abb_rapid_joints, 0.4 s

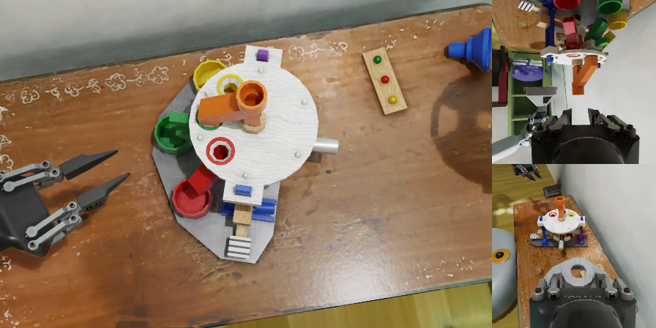R joints 59 35 -117 54 76 10 -87, 538 -375 327, 10 70 -71, 99 -14 0, 51. L joints 28 -4 35 -113 109 17 -29, 445 145 265, 50 -85 -14, 86 51 0, 27. Camera 308 -7 864, 23 2 -97, 0 -100 -2
T_ROB_R: MoveAbsJ [59.3,34.9,-116.5,54.2,75.5,10.4,-86.6], vmax, fine, tool0;
T_ROB_R: g_MoveTo 51.1;
T_ROB_L: MoveAbsJ [27.5,-3.6,35.3,-113.0,109.2,17.1,-29.0], vmax, fine, tool0;
T_ROB_L: g_MoveTo 27.1;

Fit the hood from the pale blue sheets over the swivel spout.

T_ROB_R: MoveAbsJ [62.5,36.7,-115.8,60.3,75.1,7.9,-84.4], vmax, fine, tool0;
T_ROB_R: g_MoveTo 10.4;
T_ROB_L: g_MoveTo 28.1;
